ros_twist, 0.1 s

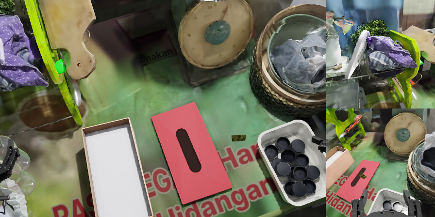R 273 -367 244, 77 47 -43, 40 -88 -24, 70. L 469 331 311, 94 -24 -26, -25 -97 -2, 70. Camera 118 86 1101, 36 -14 -92, -35 -94 0

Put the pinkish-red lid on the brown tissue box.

right_twist: {linear: {x: 0.005, y: 0.171, z: -0.136}, angular: {x: 0.90, y: -0.07, z: -0.23}}
right_gripper: {position: 0.070}
left_twist: {linear: {x: 0.000, y: 0.000, z: 0.000}, angular: {x: 0.00, y: 0.00, z: 0.00}}
left_gripper: {position: 0.070}
